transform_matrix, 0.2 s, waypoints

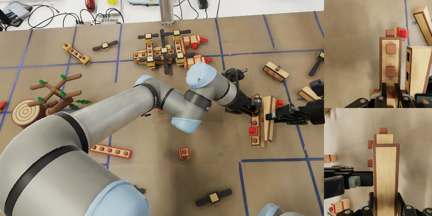R 437 -355 95, 15 70 -70, -9 -70 -71, 32. L 466 -302 83, -10 -69 -72, -15 -70 70, 14. Camera 181 -18 786, 41 5 -91, -2 -100 -7
right matrix: 0.985 -0.087 0.148 0.437 -0.167 -0.696 0.698 -0.355 0.042 -0.712 -0.701 0.095; gripper: 0.032
left matrix: 0.983 -0.154 -0.098 0.466 -0.178 -0.700 -0.692 -0.302 0.038 0.698 -0.715 0.083; gripper: 0.014

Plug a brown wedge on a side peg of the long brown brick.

right matrix: 0.985 -0.089 0.147 0.437 -0.167 -0.695 0.699 -0.351 0.040 -0.713 -0.700 0.092; gripper: 0.000
left matrix: 0.983 -0.155 -0.099 0.466 -0.180 -0.698 -0.693 -0.302 0.038 0.699 -0.714 0.083; gripper: 0.000
